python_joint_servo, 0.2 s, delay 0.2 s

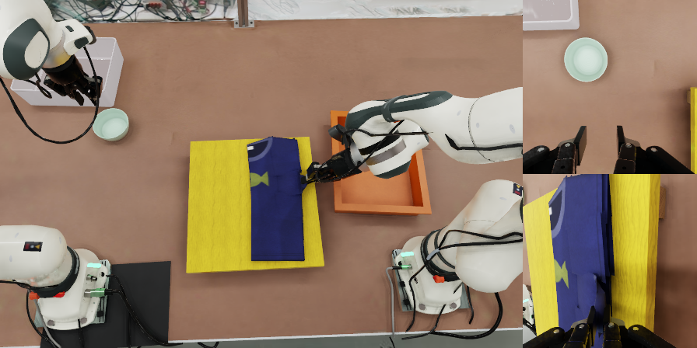R joints 59 -8 -13 -162 104 149 -53, 232 -169 114, -4 70 -72, 2 -72 -70, 12. L joints -2 -25 -13 -139 -5 114 -7, 400 418 312, 0 1 -100, -9 -100 -1, 36. Camera -159 -10 1099, 39 -2 -92, -4 -100 1
right.servo_j([1.031, -0.143, -0.223, -2.830, 1.807, 2.605, -0.918])
right.gripper.move(0.012)
left.servo_j([-0.039, -0.440, -0.218, -2.420, -0.089, 1.982, -0.115])
left.gripper.move(0.036)

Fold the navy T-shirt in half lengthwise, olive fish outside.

right.servo_j([1.033, -0.154, -0.222, -2.834, 1.803, 2.609, -0.913])
right.gripper.move(0.000)
